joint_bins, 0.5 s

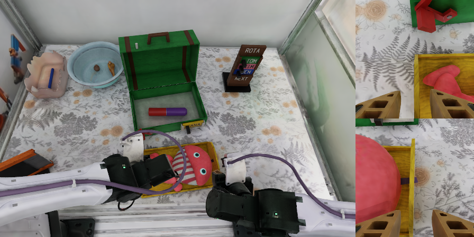R joints 78 49 24 -47 42 63, 141 -176 88, 70 9 -71, 13 -99 0, 29. L joints -68 86 49 -41 -35 -70, 187 84 77, 57 6 -82, 11 -99 0, 27. Camera -5 1 702, 48 -7 -88, -4 -100 6

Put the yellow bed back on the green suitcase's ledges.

123 128 120 132 132 127 78 130 131 124 133 129 129 74
